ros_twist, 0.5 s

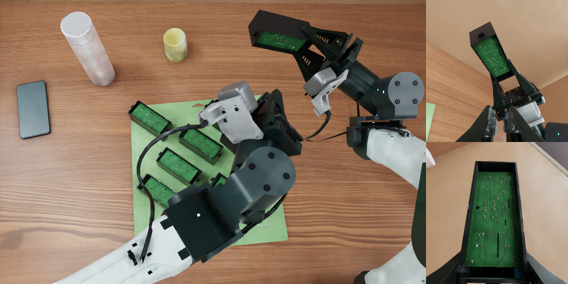R 441 -114 303, 55 80 25, 14 -38 92, 40. L 304 -48 346, 94 -30 -17, -11 -72 69, 5. Camera 45 49 863, 35 -1 -94, -2 -100 1

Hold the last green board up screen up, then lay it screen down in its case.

right_twist: {linear: {x: -0.006, y: 0.027, z: 0.048}, angular: {x: -0.02, y: -0.03, z: 0.03}}
right_gripper: {position: 0.029}
left_twist: {linear: {x: 0.035, y: -0.007, z: 0.028}, angular: {x: -0.60, y: -0.07, z: 0.11}}
left_gripper: {position: 0.004}
